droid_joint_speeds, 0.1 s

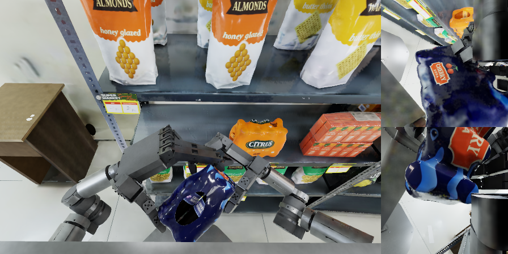R joints 112 -88 33 49 -1 55 -107, 255 -61 213, -63 65 -42, -77 -61 22, 69, tips -97 17 163, -141 -108 146, -111 -121 149, -51 -79 40, -35 -101 41. L joints -79 -100 -81 88 -110 -72 -89, 215 12 251, -32 -57 -76, 80 -59 11, 135, tips -99 -20 158, -182 165 129, -152 182 139, -46 83 41, -29 104 41. Torso joints 13. Base. Head 0 50. Camera 37 -2 706, 65 -1 -76, 0 -100 1

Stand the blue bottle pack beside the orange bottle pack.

[0.27, 0.20, -0.08, 0.44, -0.36, -0.33, -0.03, 0.76, 0.000, 0.000, 0.000, 0.000, 0.000, 0.000, 0.000, 0.000, 0.000, 0.000, 0.000, 0.000, 0.000, 0.000, 0.000, 0.15, -0.05, -0.07, -0.34, -0.49, -0.62, 1.01, 0.41, 0.000, 0.000, 0.000, 0.000, 0.000, 0.000, 0.000, 0.000, 0.000, 0.000, 0.000, 0.000, 0.000, 0.000, 0.000, 0.000, 0.000, 0.000, 0.00, 0.00, 0.00]
